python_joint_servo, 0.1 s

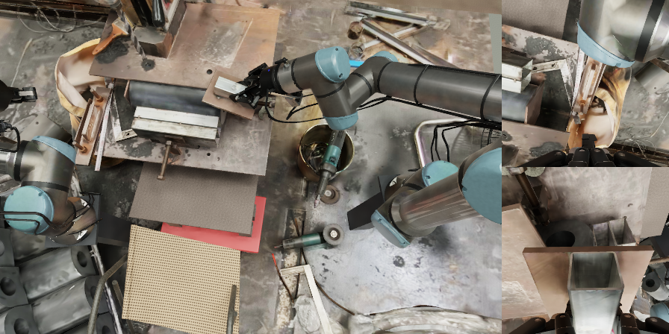R joints 127 -89 127 -171 -64 -17, 290 -15 254, 23 72 -65, -92 38 9, 41. L joints -6 -153 118 -52 -62 -98, 253 493 353, 47 1 -88, -3 100 -1, 0. Camera -186 -29 1035, 31 -1 -95, -7 -100 -1
right.servo_j([2.215, -1.560, 2.224, -2.992, -1.117, -0.305])
right.gripper.move(0.041)
left.servo_j([-0.098, -2.673, 2.064, -0.901, -1.087, -1.713])
left.gripper.move(0.000)

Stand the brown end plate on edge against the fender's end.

right.servo_j([2.260, -1.460, 2.438, -3.558, -1.155, 0.269])
right.gripper.move(0.000)
